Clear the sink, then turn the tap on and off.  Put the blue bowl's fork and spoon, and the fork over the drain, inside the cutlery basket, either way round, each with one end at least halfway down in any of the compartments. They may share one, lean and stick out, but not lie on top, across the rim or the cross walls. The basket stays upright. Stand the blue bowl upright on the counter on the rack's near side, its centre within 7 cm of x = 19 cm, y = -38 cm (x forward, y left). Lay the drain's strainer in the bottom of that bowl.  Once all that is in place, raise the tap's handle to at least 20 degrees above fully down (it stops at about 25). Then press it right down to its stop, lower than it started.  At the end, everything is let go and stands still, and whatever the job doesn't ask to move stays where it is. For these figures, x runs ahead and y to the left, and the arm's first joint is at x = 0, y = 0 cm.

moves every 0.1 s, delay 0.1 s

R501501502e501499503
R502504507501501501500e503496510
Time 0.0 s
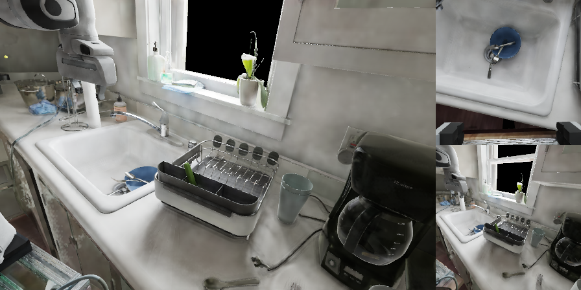C525 R408545412501600502591500458079e361461306

R505509516501503502500e507491521
R509516524501505503500e512487534
R512521531501506503500e516485544
R514526535502508504500e520487550
R516532537503509504500e523490556
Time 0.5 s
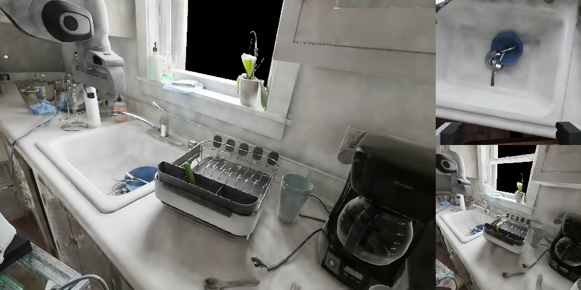C525 R411552422497600505587505450078e366457319

R519540537503510504500e527495561
R521547536502511504500e530500565
R522553535502513504500e534507566
R523558532502514503500e536514566
R523563525502514502500e537521563
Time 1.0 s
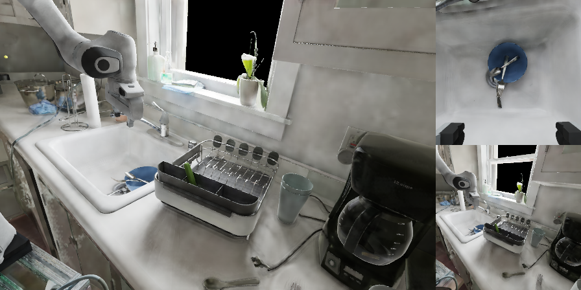C525 R422576439491599510573513433078e382457350

R522566519501514502500e537527558
R521566513501514502500e536533553
R518566507500514501500e534536547
R515563502500513500500e530537540
R512558497500512500500e527537533
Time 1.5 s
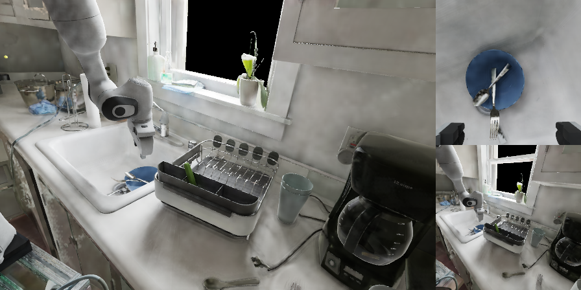C525 R432610445492599513553515417078e399471377

R510550495500510500500e522534526
R507540494499508499500e517528519
R505529495499506499500e512521513
R502516497500504500500e507512507
R501505500e503505502
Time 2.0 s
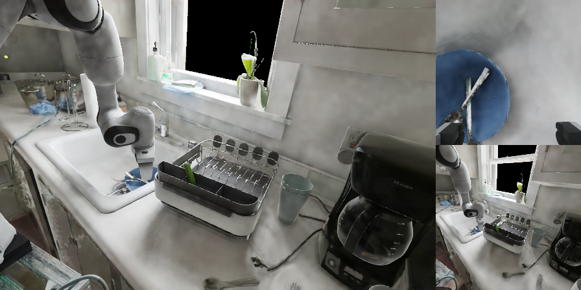C525 R436632442494599512539513409078e409486389

hold
hold
hold
hold
R500510502500499500460
R500520504500499500460
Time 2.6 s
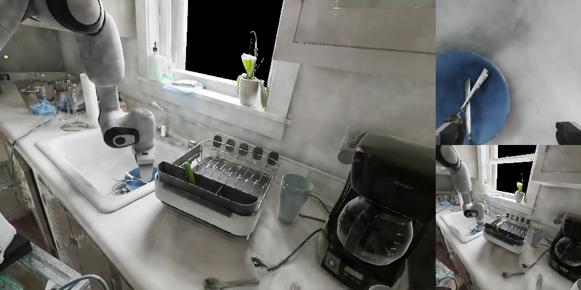C525 R436633442494599513538514409071e410488390

R501528506500500499468
R502528506500500499490
R501526506500500500509
R500526506
R500524505
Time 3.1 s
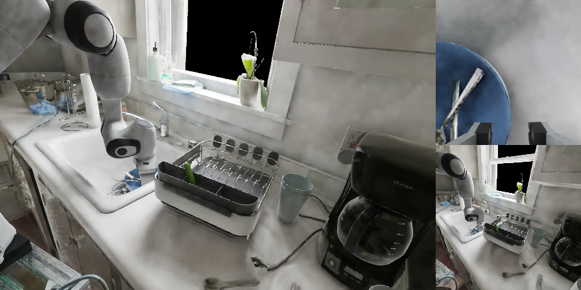C525 R436647444494599512539514409031e414499395

R500521504
R500516503
R500514503
R500508502501500499469
R501503501501500499469
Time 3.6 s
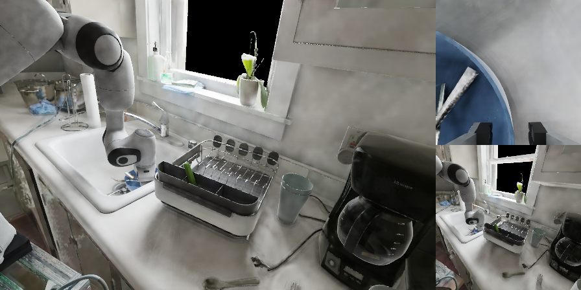C525 R436655445494599512539514409023e416506398

R501500500500500500483
hold
hold
hold
R500488499
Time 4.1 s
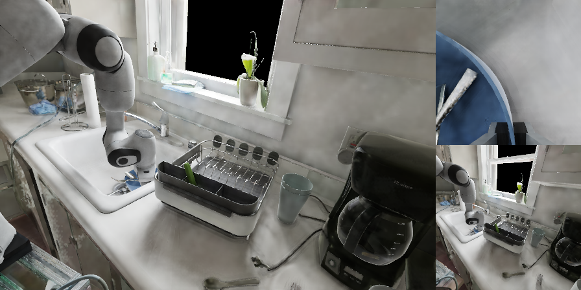C525 R436655445494599513539514409003e416505397

R500475500501500500496
R500456497502500501497
R499447494503500502497
R500444487502499502497
R500445483502498502497
